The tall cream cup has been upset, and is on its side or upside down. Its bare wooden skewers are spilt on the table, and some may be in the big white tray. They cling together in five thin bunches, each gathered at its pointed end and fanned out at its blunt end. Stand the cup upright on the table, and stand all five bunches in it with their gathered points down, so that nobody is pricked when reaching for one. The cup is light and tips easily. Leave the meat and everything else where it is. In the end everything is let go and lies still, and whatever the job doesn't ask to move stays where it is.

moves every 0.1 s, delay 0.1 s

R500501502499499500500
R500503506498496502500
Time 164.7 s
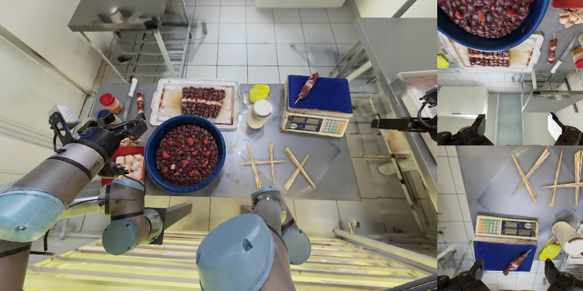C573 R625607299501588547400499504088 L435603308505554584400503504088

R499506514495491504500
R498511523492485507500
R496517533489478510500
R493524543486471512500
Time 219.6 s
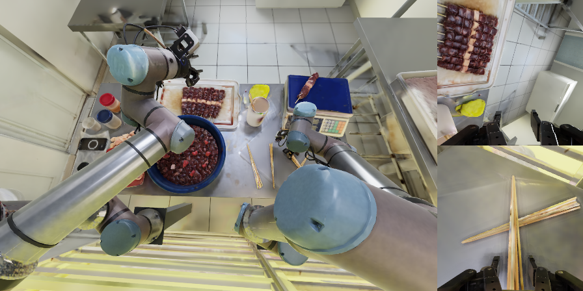C573 R600704296521591463413500451044 L483616367537564567477436574044

R499504500
R499503500
hold
hold
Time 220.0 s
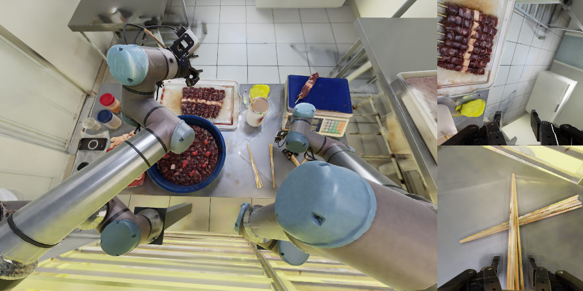C573 R600705296521591463413500451044 L483616367537564567477436574044

hold
hold
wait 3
R501499500500500500460
R501499499500500500460
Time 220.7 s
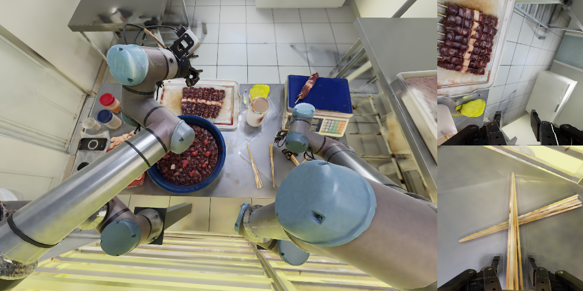C573 R600706296520591463413500451044 L483616367537564567477436574044

R501499499500500500460
hold
R501499499500500500466
R501500499500500500478
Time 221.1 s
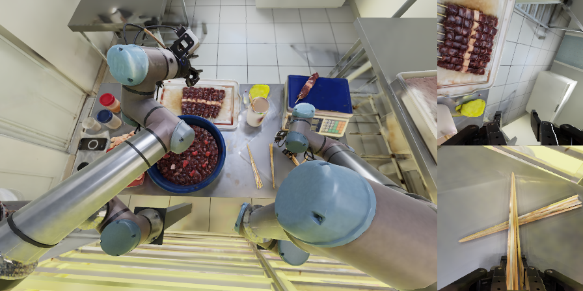C573 R600705296520591463413500451022 L483616367537564567477436574044

R500484500500500500478
R500468500500500500478
R489453513507498504490
R478442525514497508490
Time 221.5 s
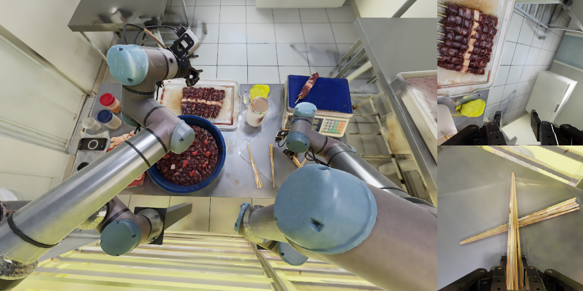C573 R600702295520591463413500451022 L483616367537564567477436574044

R467436537520495513490
R460433544524494516490
R456431548526493517490
R466447538521495514490
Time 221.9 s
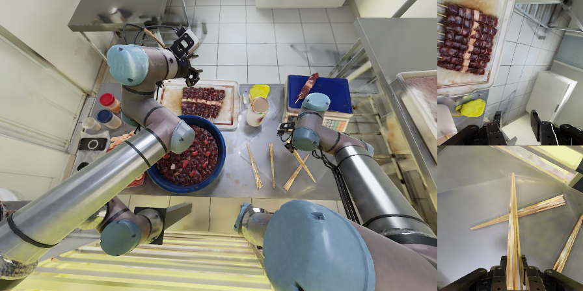C573 R594688303513597477414499448022 L483616367537564567477436574044

R466447538521495514490
R465445539522495514490
R461440544524494516490
R457435547526494517490
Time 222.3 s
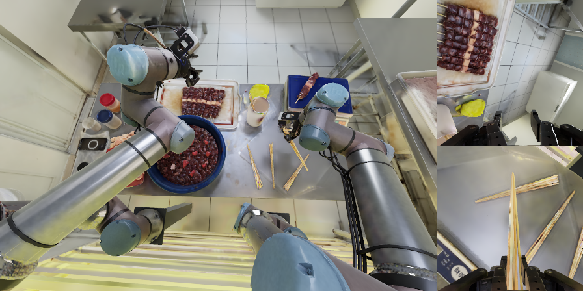C573 R585675313501600496417499444022 L483616367537564567477436574044

R466449537521495513490
R465447538521495514490
R464445539522495514490
R461439544524494516490
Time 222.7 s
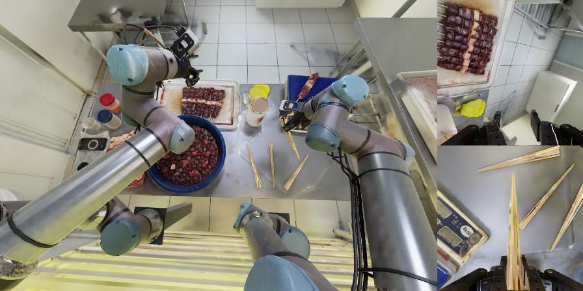C573 R576661322488598515420499441022 L483616367537564567477436574044

R458433548526494517490
R467447537521495514490
R466445538521495514490
R465444539522495514490
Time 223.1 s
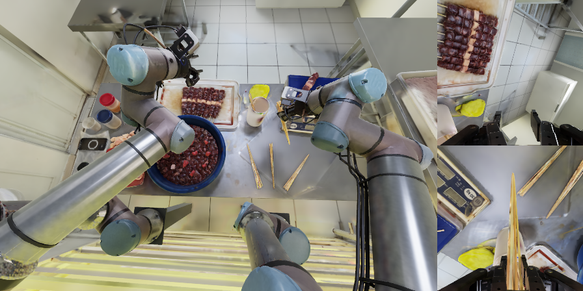C573 R567647333475591533422501437022 L483616367537564567477436574044

R461438543525494516490
R458433547527494517490
R467447536521495513490
R466445537521495514490
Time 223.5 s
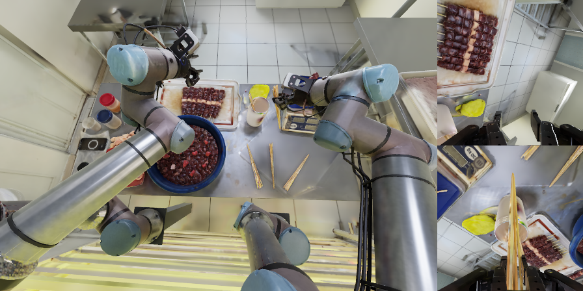C573 R558633343462579548425504434022 L483616367537564567477436574044

R465444538522494515490
R461439542524494516490
R468451534519495513490
R477465524513496509490
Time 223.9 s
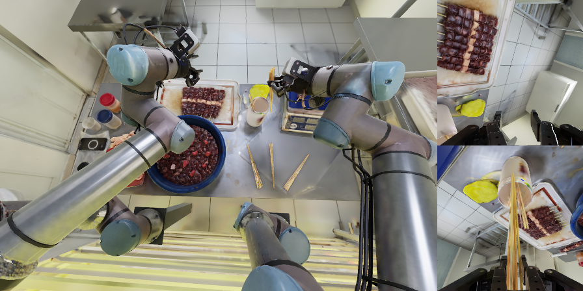C573 R550620352452564560427508432022 L483616367537564567477436574044

R486480513507498505490
R492490507504499503490
R496495504
R498498502
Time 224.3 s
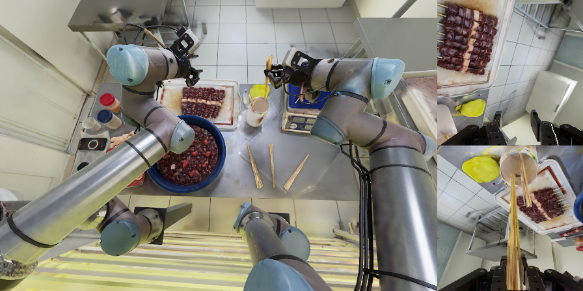C573 R546613356447556564428510431022 L483616367537564567477436574044

R498500501
hold
hold
hold
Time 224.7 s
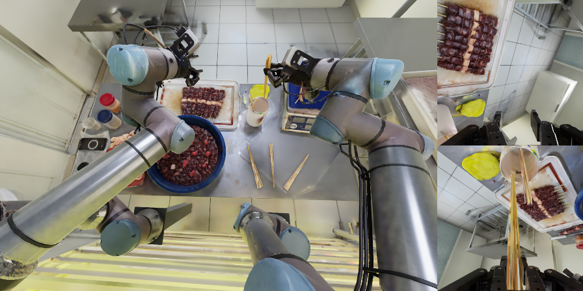C573 R546613357446555564428510431022 L483616367537564567477436574044

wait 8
R502509502
R506534505
R511569507
R513602504
